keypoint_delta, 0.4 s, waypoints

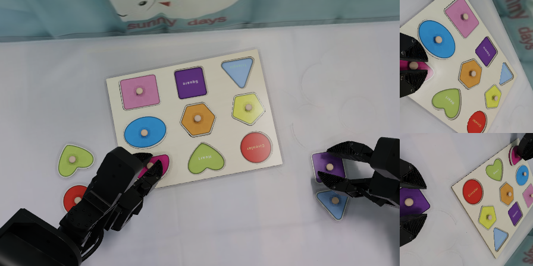R 234 915 107, -58 77 26, 41 0 91, 37. L -90 918 108, 39 76 52, 80 0 -60, 12. Camera 952, 0 98 18, 100 0 0

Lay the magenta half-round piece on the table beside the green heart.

R501481500498500496502500504 L488477497490501506507501494
